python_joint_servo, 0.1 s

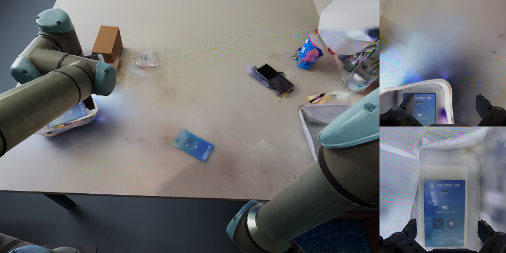R joints 41 -79 117 -129 -90 -52, 423 -584 78, 0 0 -100, -7 100 0, 87. L joints 76 -81 110 -119 -90 -130, 526 313 127, -1 0 -100, -89 -46 0, 87. Camera 5 -3 858, 51 -4 -86, 2 -100 6
right.servo_j([0.723, -1.378, 2.044, -2.248, -1.574, -0.912])
right.gripper.move(0.087)
left.servo_j([1.324, -1.411, 1.917, -2.084, -1.567, -2.275])
left.gripper.move(0.087)

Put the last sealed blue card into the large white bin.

right.servo_j([0.791, -1.501, 2.028, -2.115, -1.582, -0.916])
right.gripper.move(0.088)
left.gripper.move(0.088)
